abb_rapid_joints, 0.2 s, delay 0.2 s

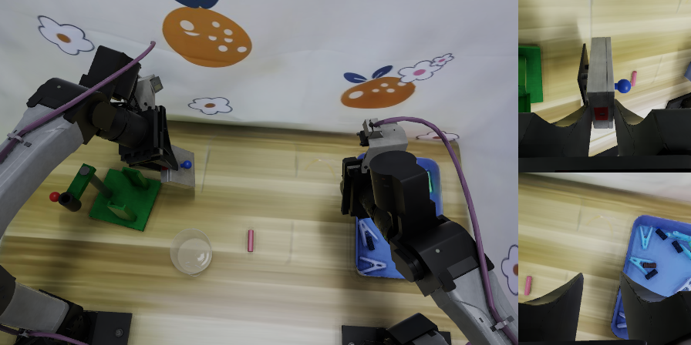R joints 28 57 49 -33 11 11, 268 -199 188, 75 18 -63, 21 -98 -3, 41. L joints -17 95 81 -58 19 -25, 299 144 157, 18 -40 -90, 4 -91 41, 23. Camera 8 -34 862, 37 1 -93, 5 -100 1
T_ROB_R: MoveAbsJ [28.1,56.8,49.2,-32.5,11.5,11.4], vmax, fine, tool0;
T_ROB_R: g_MoveTo 41.1;
T_ROB_L: MoveAbsJ [-17.1,94.8,80.7,-57.9,19.2,-25.0], vmax, fine, tool0;
T_ROB_L: g_MoveTo 22.9;

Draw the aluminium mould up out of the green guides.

T_ROB_R: MoveAbsJ [41.5,56.3,35.8,-13.2,24.7,16.2], vmax, fine, tool0;
T_ROB_R: g_MoveTo 40.0;
T_ROB_L: MoveAbsJ [-19.5,91.4,68.0,-40.4,26.9,-37.1], vmax, fine, tool0;
T_ROB_L: g_MoveTo 0.0;
